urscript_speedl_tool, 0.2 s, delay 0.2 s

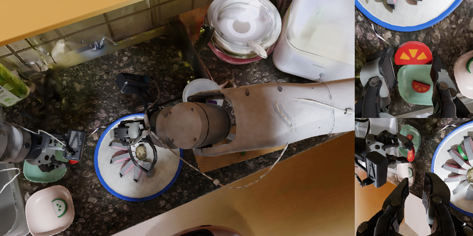R -141 602 171, -75 65 13, 66 70 28, 20. L -288 708 144, 37 93 8, -9 12 -99, 49. Camera 812, 0 94 33, 100 0 0

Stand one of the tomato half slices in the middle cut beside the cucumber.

speedl(in_tool([-0.020, -0.002, 0.047, 0.00, 0.00, 0.00]), a=5) # right
rq_move(211) # right
speedl(in_tool([0.125, -0.012, -0.016, 0.19, 0.38, -0.35]), a=5) # left
rq_move(243) # left
